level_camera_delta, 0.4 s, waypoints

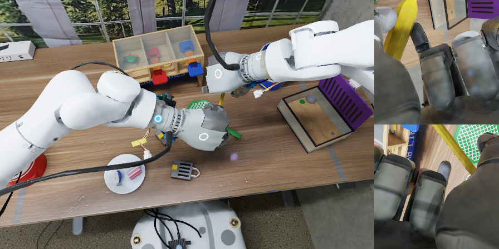R 98 531 387, 24 81 54, 94 -6 -33, 39, tips -60 -137 234, -56 -186 236, -23 -143 136, -2 -144 133, 17 -150 125. L 68 552 288, 34 59 73, 94 -14 -32, 15, tips -75 151 216, -75 176 218, -45 148 126, -24 151 123, -4 157 116. Camera 772, 0 89 47, 100 1 0

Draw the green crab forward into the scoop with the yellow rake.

R486466478500503502502t500499500i500501500 L499501499500500500485t500499500i500499500
